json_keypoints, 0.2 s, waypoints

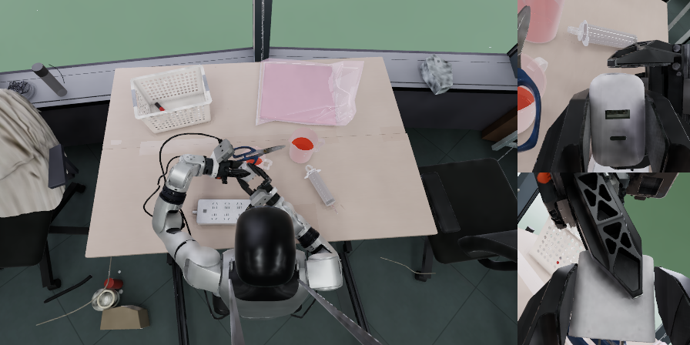R 294 55 181, 64 71 29, 49 -67 56, 52. L 299 52 182, 11 -90 -43, -87 -29 39, 28. Camera -45 20 981, 39 -1 -92, 0 -100 1
{"right": {"points": [216.5, -30.4, 146.7, 276.0, 78.9, 161.3, 311.2, 30.5, 201.7]}, "left": {"points": [286.2, 159.8, 233.2, 278.4, 45.2, 191.0, 320.3, 59.3, 172.4]}}

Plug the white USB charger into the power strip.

{"right": {"points": [216.6, -31.3, 148.7, 272.0, 83.0, 158.7, 314.5, 26.2, 206.6]}, "left": {"points": [285.3, 160.4, 235.1, 283.2, 47.2, 191.3, 315.2, 57.8, 177.4]}}
